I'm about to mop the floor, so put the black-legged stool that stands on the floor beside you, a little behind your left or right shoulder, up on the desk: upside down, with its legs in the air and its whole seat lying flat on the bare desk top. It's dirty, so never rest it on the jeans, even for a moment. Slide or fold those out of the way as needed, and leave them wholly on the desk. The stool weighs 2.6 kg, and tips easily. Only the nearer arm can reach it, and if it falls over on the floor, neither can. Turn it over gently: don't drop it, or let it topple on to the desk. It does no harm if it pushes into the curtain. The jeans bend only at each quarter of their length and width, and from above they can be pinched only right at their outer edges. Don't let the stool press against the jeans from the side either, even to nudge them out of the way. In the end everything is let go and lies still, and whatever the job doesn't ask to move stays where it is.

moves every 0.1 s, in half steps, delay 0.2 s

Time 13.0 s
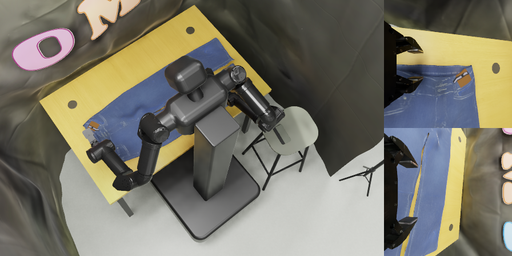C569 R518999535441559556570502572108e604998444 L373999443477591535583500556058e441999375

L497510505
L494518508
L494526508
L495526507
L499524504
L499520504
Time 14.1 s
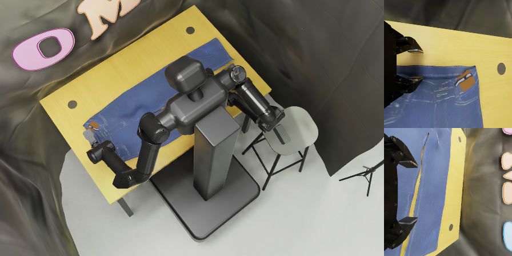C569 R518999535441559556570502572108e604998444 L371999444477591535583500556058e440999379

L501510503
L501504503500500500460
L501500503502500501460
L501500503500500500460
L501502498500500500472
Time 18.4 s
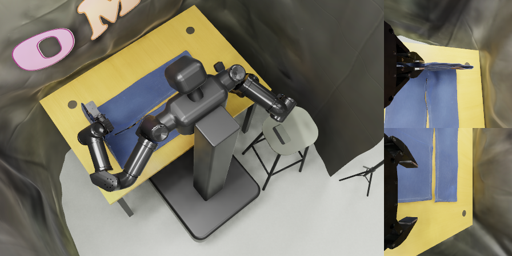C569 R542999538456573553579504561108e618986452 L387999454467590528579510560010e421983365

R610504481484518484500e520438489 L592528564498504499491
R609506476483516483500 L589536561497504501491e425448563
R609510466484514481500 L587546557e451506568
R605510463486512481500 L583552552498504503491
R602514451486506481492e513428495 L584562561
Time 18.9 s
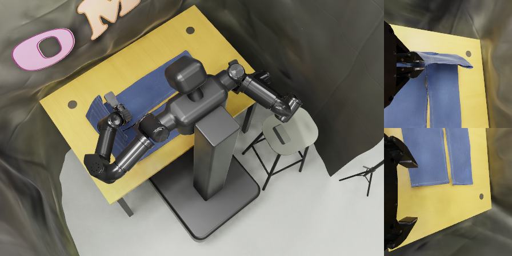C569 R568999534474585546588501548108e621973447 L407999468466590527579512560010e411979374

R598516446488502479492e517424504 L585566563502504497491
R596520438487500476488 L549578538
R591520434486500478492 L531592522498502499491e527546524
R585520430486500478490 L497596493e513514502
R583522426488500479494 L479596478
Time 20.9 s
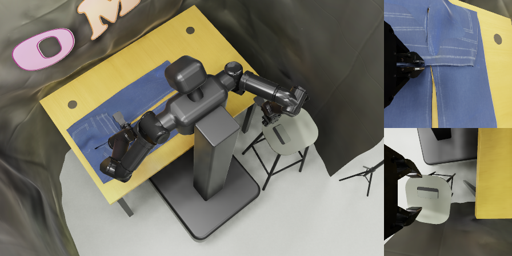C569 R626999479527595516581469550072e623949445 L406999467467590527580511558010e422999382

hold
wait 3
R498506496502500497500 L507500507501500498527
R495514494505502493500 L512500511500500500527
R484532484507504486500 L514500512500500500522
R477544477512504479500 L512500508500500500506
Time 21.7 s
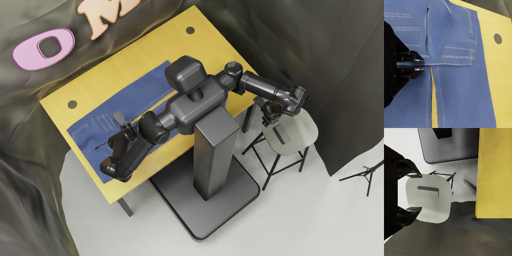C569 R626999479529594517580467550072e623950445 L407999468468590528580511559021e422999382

R464560468515506474500e473592472 L505494503
R463570465518506471500e464608478 L504486501
R461578466518504471500 L504470498
R465578466518506471500 L501456496
R470580470519508469500e434620493 L500440493
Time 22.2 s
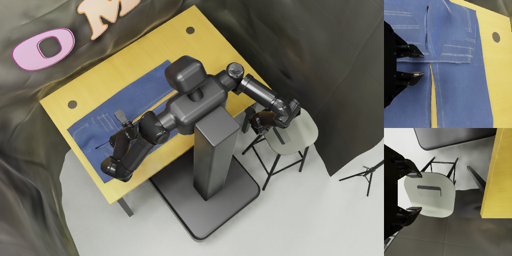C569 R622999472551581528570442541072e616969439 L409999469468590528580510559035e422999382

R476582471519506469500e430620513 L502428489
R483584479516504470500 L506424487
R489580480516506470500 L509426487
R500568493514504476500 L509436487
R510558500510504482500e446582560 L507446486
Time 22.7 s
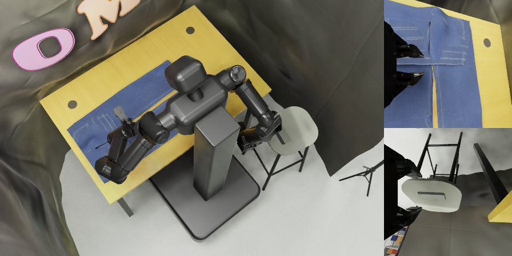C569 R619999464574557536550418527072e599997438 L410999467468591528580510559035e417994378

R514536507506502492500e480550554 L505466489e495478487
R509524516 L503478492e501490491
R503510509 L502492494
R498504503 L498498496
R496502502 L498502496
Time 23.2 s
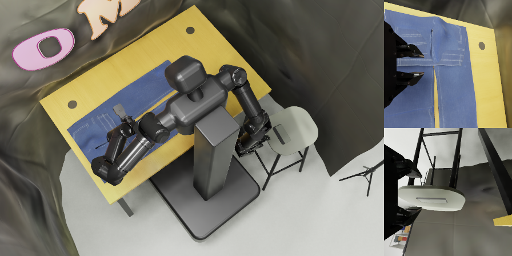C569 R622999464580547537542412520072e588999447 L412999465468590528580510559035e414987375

L498502496
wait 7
R509506504
R517510507
R536516515501498498494
R548522521501498498494e495526545
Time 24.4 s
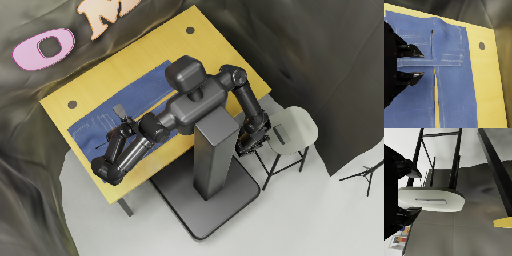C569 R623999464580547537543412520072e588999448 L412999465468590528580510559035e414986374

R551524525499498497493e491530552
R543526530
R528518519
R519510511
R508504506500498500460
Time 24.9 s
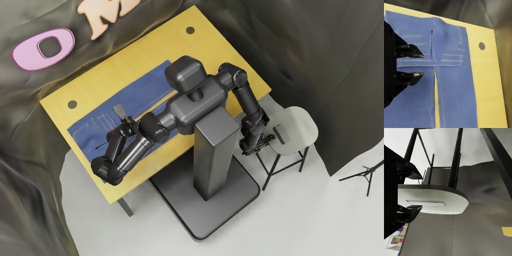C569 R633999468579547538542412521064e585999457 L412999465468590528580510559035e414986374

R503500502500498500460
R502498501500500500460
R503500499500500500465
R504500498500500500466e498502506
R504500498498500499466
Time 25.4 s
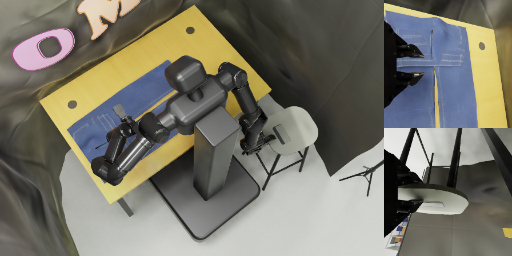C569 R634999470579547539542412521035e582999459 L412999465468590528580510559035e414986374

hold
hold
hold
hold
hold
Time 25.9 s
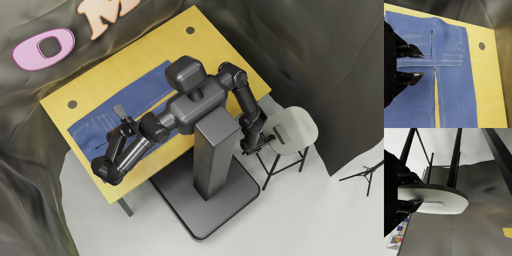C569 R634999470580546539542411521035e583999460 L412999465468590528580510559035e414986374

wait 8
R506498502
R511496502
R517490507
R523484509
R525472513500496500490
R524464514501492498490
R515456510501486496490e558464496
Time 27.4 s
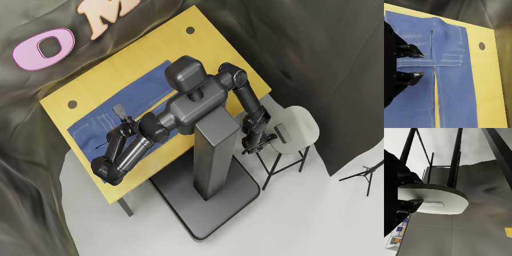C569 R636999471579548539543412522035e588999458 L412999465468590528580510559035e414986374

R503456507501482496468e552468499
R489462512502478494471
R484464513503480492472
R491468520503484492474
R499470526505488493476
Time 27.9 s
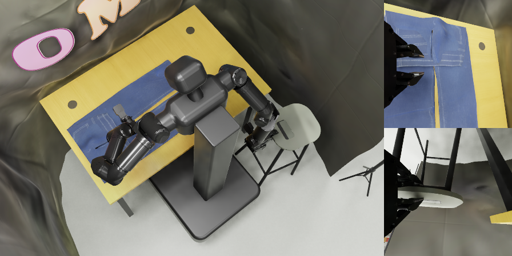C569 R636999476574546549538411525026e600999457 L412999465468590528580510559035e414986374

R516470526506494492476
R500500500500500500477
R500500500500500500477
R494504484498502499478
R492502490497500501478
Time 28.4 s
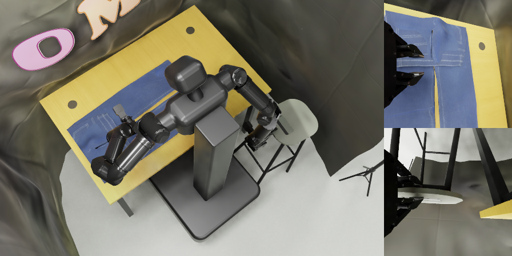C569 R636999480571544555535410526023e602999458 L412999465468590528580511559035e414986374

R494502491497500501478
R497502493
R500500493
R500500493
R503498495500500500490
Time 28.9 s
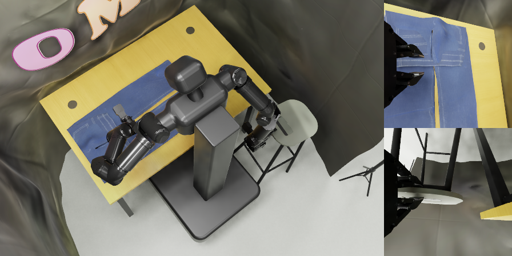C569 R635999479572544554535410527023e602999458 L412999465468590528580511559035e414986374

R508498498501502498490
R518494505502502494490
R526490511504504491490
R523492509503504492490
R522492508503504495490
R517492507503502495490
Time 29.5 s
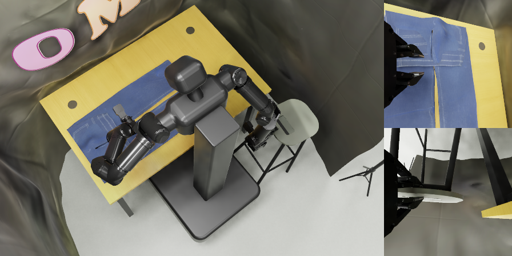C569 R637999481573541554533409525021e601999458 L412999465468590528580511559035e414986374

R519492508503502495490
R517492507503502495490
R517492507503502495490
R515492506503502495490
R515492506503504495490
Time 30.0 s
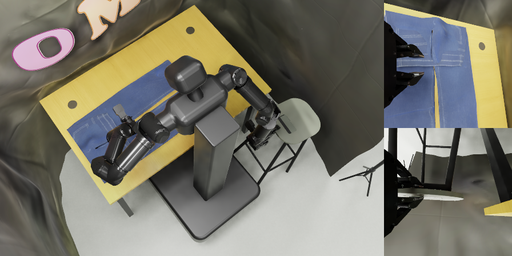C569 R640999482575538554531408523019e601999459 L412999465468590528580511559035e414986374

R512494504
R508496503
R504496501
R503496499
R503496499
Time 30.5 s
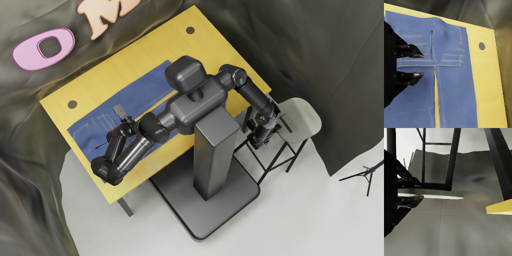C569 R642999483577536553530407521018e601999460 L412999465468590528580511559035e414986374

R503496499
R503496499
R503496499
R503496499
R503498499
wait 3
R506496502
R511496505
R524494514
R535492519
R548490528498502499490
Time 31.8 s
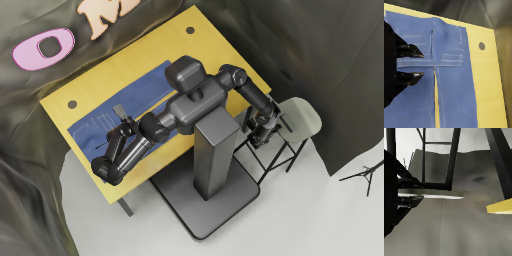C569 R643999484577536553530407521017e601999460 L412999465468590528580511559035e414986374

R557490534498504499490
R563490539500506500490
R565490540499506502490
R546494529
R546496529499502502490
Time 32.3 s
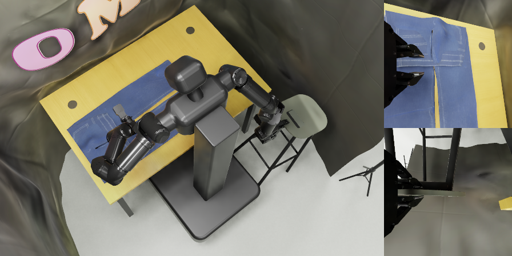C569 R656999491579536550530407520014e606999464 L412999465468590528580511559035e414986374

R555496533498502503490
R549498531
R544498531497502505490
R553498536497500508490
R543498530498500506490
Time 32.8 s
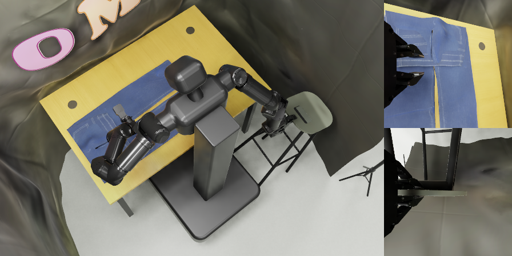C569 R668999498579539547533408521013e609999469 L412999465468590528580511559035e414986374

R536492525498500503490
R544488531497500505490
R553484536497500505490
R554480535498498503490
R555478533
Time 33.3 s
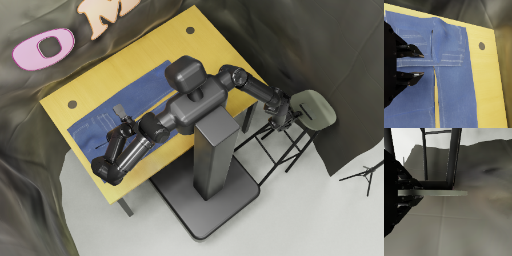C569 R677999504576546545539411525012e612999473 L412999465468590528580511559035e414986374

R556476531501500498490
R542478527
R534480528502500497490
R533484530502498497490
R528482527
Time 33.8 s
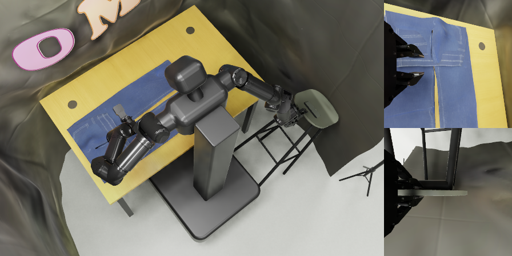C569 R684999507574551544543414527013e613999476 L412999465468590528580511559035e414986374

R523480523502496497490
R520484521
R519484522501494498490
R519484522501494498490
R519486522499494497490
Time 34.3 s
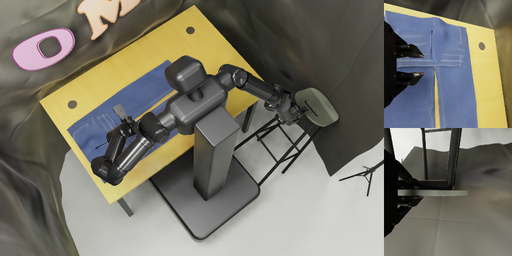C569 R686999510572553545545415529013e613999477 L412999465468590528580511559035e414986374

R520486521499494497490
R520486521499494497490
R519486522501494498490
R516486523501494498490
R514486519
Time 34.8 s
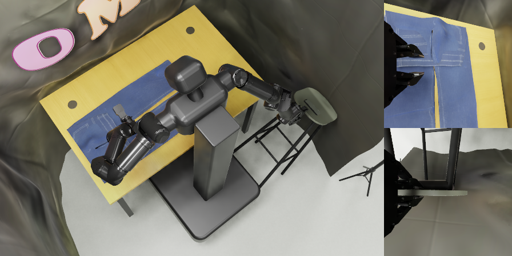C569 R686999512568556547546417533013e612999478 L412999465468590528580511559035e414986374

R514486515
R517484514
R517484514
R517484514
R517484514
R518484512
R518484512
R518484512
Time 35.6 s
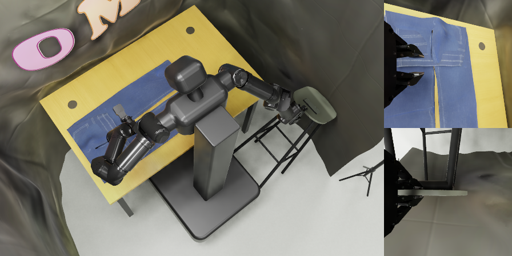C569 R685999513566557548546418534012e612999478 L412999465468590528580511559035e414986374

R516484511
R516484511
R516484511
R516484511
R516484511
R516484511
R516484511
R516484511
R516484511
R516484511
R516480511
R516478511
R518468512
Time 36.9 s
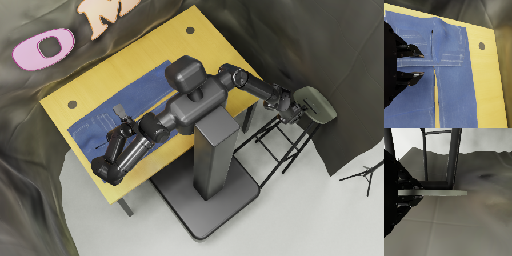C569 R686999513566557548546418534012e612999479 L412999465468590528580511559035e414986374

R518460512
R520450514
R520444514502498497490
R520436514
R518432512502496494490
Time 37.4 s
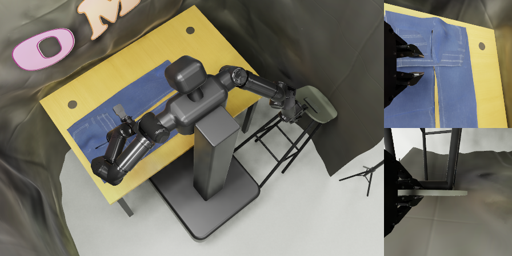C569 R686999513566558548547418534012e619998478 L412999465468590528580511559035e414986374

R516430511502496494490
R518430510
R516426509502498497490
R514424507501498498490
R512418504499498502490
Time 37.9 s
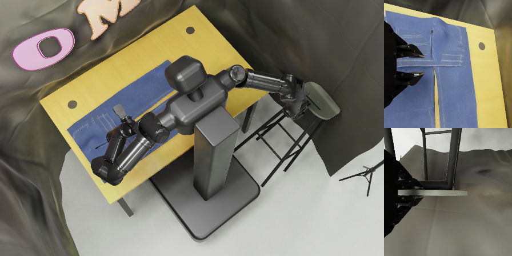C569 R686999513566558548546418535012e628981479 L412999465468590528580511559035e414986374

R511412502496498502490
R511410498496498502490
R512410494495498504490e511404520
R511410488495498504490e503406514
R510412485496498502490
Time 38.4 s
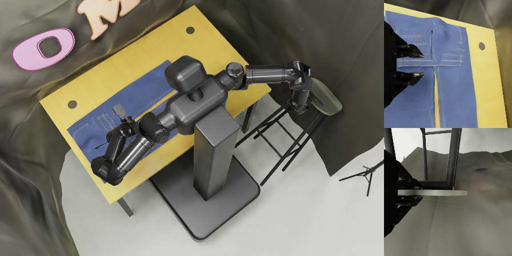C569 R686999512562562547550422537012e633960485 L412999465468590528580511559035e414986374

R510414485497498501490
R510414485497498501490
R510410482497496501490
R509406480498492499490
R510398478498488496490
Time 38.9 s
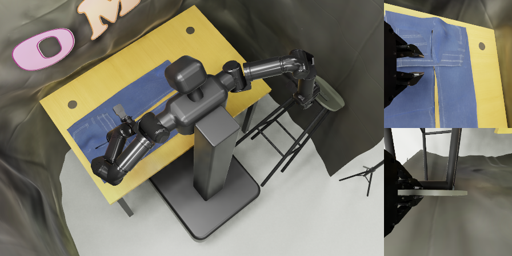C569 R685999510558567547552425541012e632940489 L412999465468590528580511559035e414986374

R513392477499484494490e474416470
R508390478501478496490e470420462
R502388480502474497490
R487396486502470497490
R481402489502466494490
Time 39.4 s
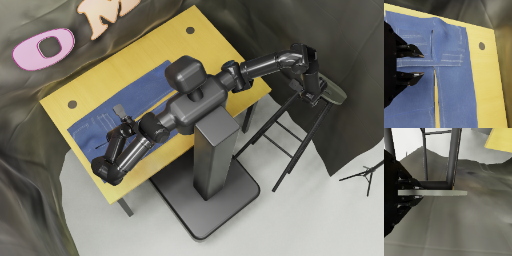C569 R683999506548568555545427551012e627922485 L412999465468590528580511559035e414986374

R474412492502466494490
R470420494502466494490
R460430499503466495490e469458474
R453436501502466497490e468460473
R447442503505468496490
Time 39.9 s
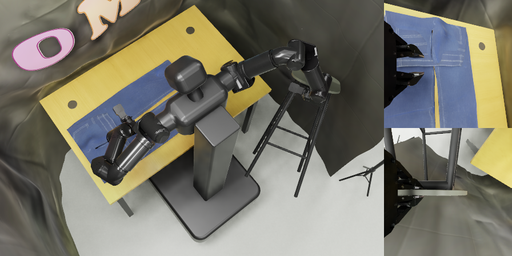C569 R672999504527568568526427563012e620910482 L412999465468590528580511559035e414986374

R445448506505468496490
R467462506504480498490
R464466507504480498490
R451464505504474498490
R459468506504478498490
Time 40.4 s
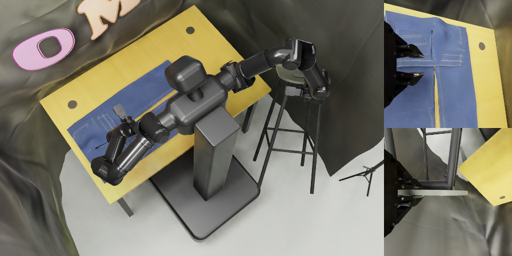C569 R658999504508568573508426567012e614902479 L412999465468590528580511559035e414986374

R455470508504480498490
R447468507504474498490
R454472507504478498490
R450476509504480498490
R443474509504476498490
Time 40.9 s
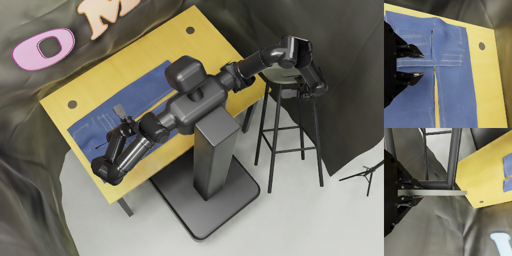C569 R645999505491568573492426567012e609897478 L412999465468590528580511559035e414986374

R446476509504478498490
R441480508503478499490
R437480507503476499490
R443482509503478499490
R438484513504480501490
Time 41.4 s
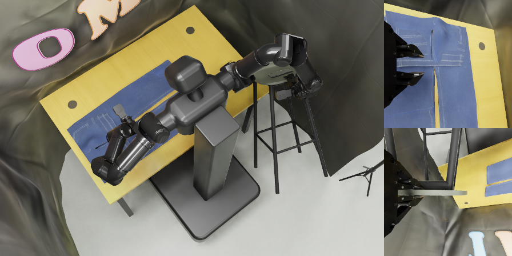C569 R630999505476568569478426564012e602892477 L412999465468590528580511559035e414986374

R434484515506478499490
R439486514503482499490
R438490516503484499490
R439494514503484499490
R451494515503488499490
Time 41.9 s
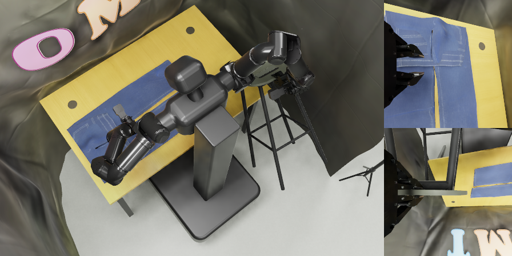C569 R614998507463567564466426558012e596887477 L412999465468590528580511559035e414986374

R460492519502492501490
R468494519501494498490
R470496518503494499490
R477496516
R483496515
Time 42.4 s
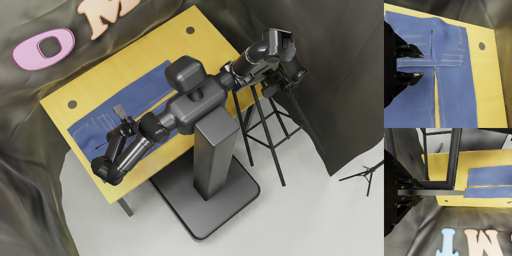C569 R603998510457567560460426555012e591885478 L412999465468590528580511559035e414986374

R486496513
R489496512
R488494514503500499490
R489496512
R489496512
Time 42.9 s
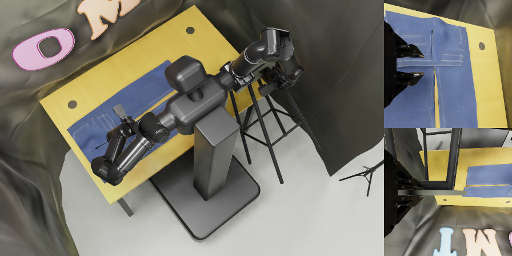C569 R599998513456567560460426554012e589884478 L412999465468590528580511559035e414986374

R491496513
R493496510e497500486
R497496508e499502484
R499496504
R499494504
